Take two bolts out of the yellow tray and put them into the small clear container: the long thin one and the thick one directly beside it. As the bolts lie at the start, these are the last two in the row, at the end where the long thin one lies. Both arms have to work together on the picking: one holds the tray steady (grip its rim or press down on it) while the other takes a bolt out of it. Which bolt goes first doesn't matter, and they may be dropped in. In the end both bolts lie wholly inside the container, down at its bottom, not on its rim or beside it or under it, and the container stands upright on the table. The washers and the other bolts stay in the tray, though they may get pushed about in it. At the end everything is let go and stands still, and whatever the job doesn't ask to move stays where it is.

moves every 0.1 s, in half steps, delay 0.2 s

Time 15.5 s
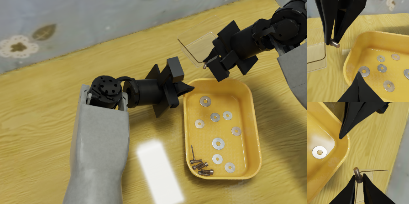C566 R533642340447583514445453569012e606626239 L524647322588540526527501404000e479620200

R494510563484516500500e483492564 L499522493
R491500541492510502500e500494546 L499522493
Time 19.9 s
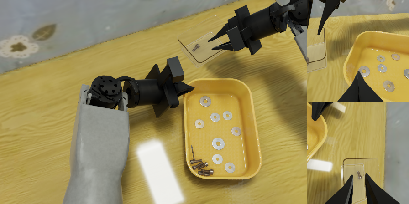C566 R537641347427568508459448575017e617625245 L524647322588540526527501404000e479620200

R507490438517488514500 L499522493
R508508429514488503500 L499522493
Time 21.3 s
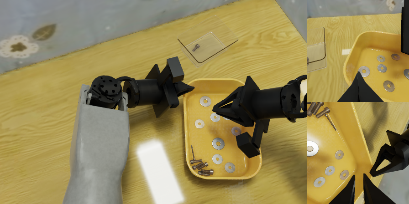C566 R533642303437575520431434531013e633620207 L524647322588540526527501404000e479620200

R485512446507494467500 L499522493
R478504453505492480500 L499522493
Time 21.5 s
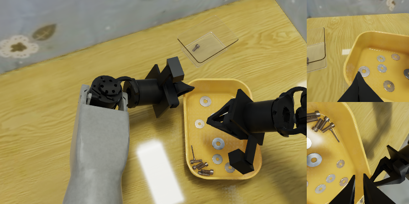C566 R532642299440577520429436529013e633619206 L524647322588540526527501404000e479620200

R476504468503490483500 L499522493
R486520476503488470500 L499522493
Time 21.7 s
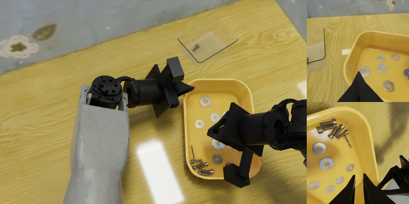C566 R530644292449584519421445526013e632619205 L524647322588540526527501404000e479620200

R478534478500480468500 L499522493
R482542495496478475500 L499522493
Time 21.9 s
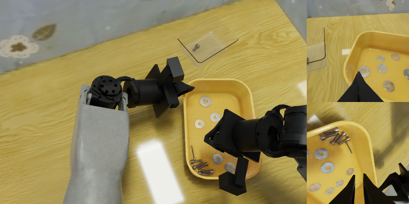C566 R530645290455587519416452523013e630620206 L524647322588540526527501404000e479620200

R494530510498486483500 L499522493
R491524509499490490500 L499522493
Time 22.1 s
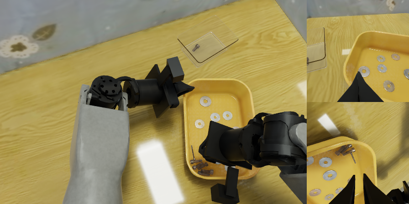C566 R527649286464592515409461517013e628621210 L524647322588540526527501404000e479620200

R490526501498492492500 L499522493
R492528498498492492500 L499522493
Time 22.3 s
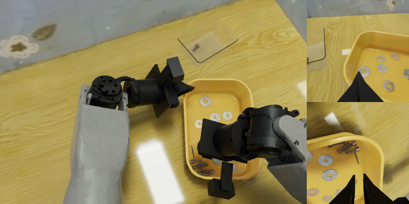C566 R527652288468594513407467514013e626623214 L524647322588540526527501404000e479620200

R496522500498494492500 L499522493
R495514502498494495500 L499522493
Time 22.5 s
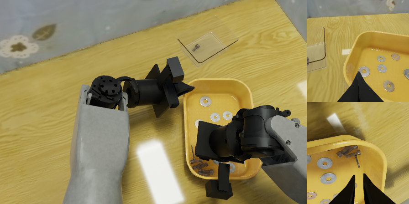C566 R526655288471595511405470512013e625623215 L524647322588540526527501404000e479620200

R493514501497494496500 L499522493
R494514499499496497500 L499522493
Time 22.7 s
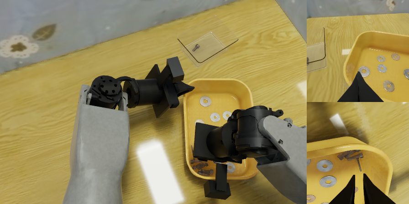C566 R526657288473596510405472510013e624623216 L524647322588540526527501404000e479620200

R496514500500496496500 L499522493
R496514500498496495500 L499522493
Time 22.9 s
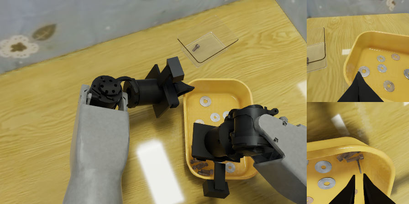C566 R526658288474596509404473509013e624624217 L524647322588540526527501404000e479620200

R496508503 L499522493
R496502503 L499522493
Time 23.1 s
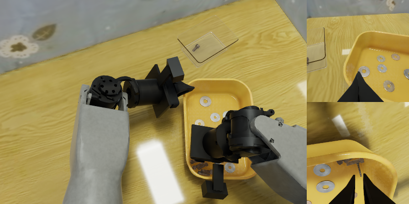C566 R525660288475597508404475508013e623624218 L524647322588540526527501404000e479620200

L499522493
L499522493
